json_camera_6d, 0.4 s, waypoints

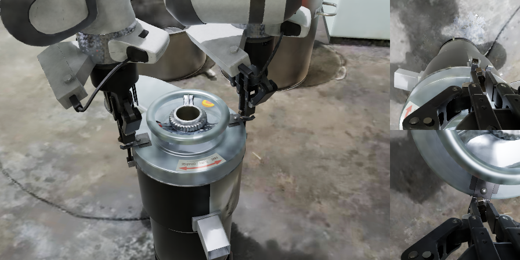R 101 -46 742, 2 75 66, -48 -58 66, 16. L -123 6 687, 3 75 66, -47 -57 67, 15. Camera 428, -1 -76 -66
{"right": {"position": [0.101, -0.046, 0.742], "rotation": [-0.878, 0.333, -0.344, -0.478, -0.575, 0.664], "gripper": 0.016}, "left": {"position": [-0.123, 0.006, 0.687], "rotation": [-0.880, 0.333, -0.339, -0.474, -0.566, 0.674], "gripper": 0.015}}

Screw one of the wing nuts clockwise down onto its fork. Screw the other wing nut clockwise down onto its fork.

{"right": {"position": [0.099, -0.065, 0.722], "rotation": [-0.464, 0.588, -0.663, -0.886, -0.295, 0.358], "gripper": 0.044}, "left": {"position": [-0.126, -0.013, 0.669], "rotation": [-0.473, 0.587, -0.657, -0.881, -0.298, 0.368], "gripper": 0.044}}
